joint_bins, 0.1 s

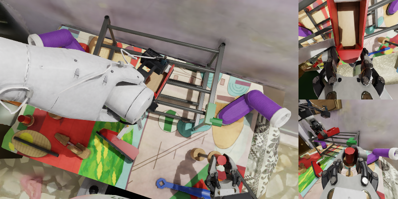R joints -139 -92 103 -128 -88 -36 -24, 272 -194 261, 91 40 9, 41 -91 -9, 29. L joints -48 -78 48 -113 -76 34 -15, 374 59 258, 25 -8 -97, -29 -96 0, 68. Camera 221 -5 960, 21 7 -98, 30 -95 0

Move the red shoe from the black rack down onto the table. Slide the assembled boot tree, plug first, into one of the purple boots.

131 129 134 132 136 125 125 0 128 130 124 121 137 129 127 57
